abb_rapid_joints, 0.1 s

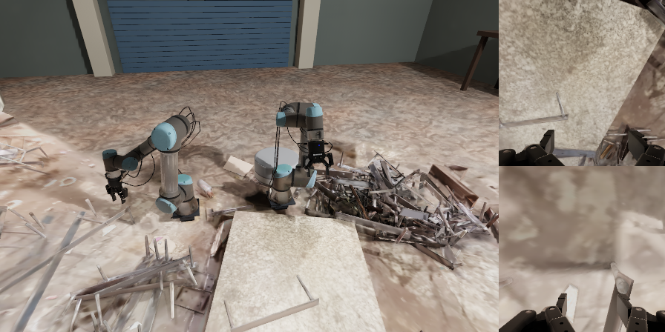R joints -28 -99 135 -126 -83 -89, -25 -693 164, 11 -5 -99, 50 87 1, 63. L joints 71 -127 113 -104 -81 -15, 377 360 486, 48 0 -88, 2 100 1, 88. Camera 1375 -144 1206, -84 15 -53, 17 98 0
T_ROB_R: MoveAbsJ [-28.5,-99.1,134.8,-125.6,-83.0,-88.7], vmax, fine, tool0;
T_ROB_R: g_MoveTo 63.2;
T_ROB_L: MoveAbsJ [71.4,-126.6,112.6,-103.7,-81.1,-15.4], vmax, fine, tool0;
T_ROB_L: g_MoveTo 87.5;

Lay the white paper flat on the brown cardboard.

T_ROB_R: MoveAbsJ [-38.7,-86.7,133.2,-130.4,-66.4,-104.1], vmax, fine, tool0;
T_ROB_R: g_MoveTo 63.1;
T_ROB_L: g_MoveTo 87.6;
